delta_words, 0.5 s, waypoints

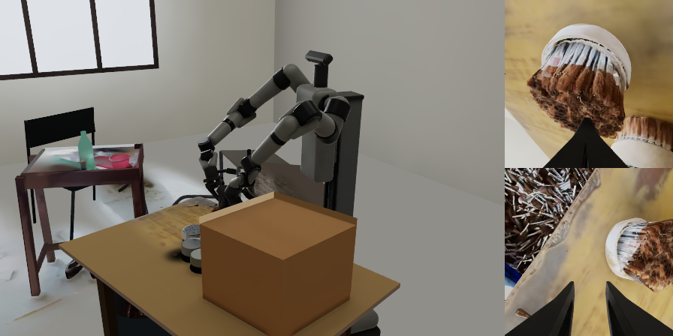R -140 773 1746, 31 85 -43, -17 -39 -90, 27. L -124 773 1624, -46 87 17, 49 40 -77, 0. Camera 835, 0 34 94, 100 0 0

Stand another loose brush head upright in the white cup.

R left 16 down 10 away 40 tipaway 6 ccw 23 tipleft 26 open 1 L right 5 down 5 tipright 1
